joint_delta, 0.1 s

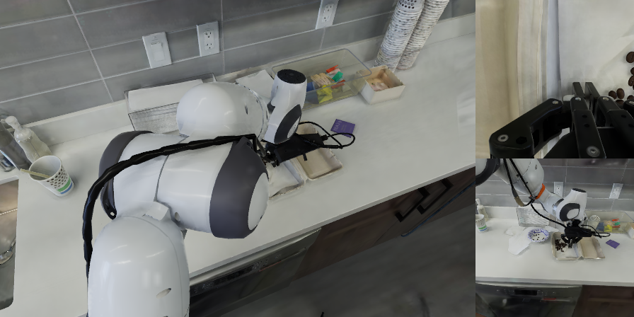R joints -14 35 -15 -100 13 133 -55, 589 -306 197, -1 0 -100, -33 95 1, 9. Camera 23 -131 998, 59 -5 -80, -9 -100 0

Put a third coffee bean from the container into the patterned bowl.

R522458495486488474523491
